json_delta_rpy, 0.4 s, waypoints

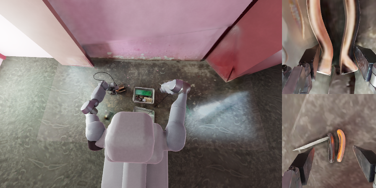R 569 -304 75, 36 -16 -92, -79 -58 -20, 60. L 517 285 13, 12 -32 -94, -94 -35 0, 46. Camera 40 -36 1433, 30 2 -95, 4 -100 -1

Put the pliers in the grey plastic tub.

{"right": {"position": {"x": 0.1, "y": -0.2, "z": 0.0}}, "left": {"position": {"x": -0.9, "y": -0.8, "z": 81.5}, "rotation": {"roll": 0.2, "pitch": 0.0, "yaw": -0.2}, "grip": 0.00}}
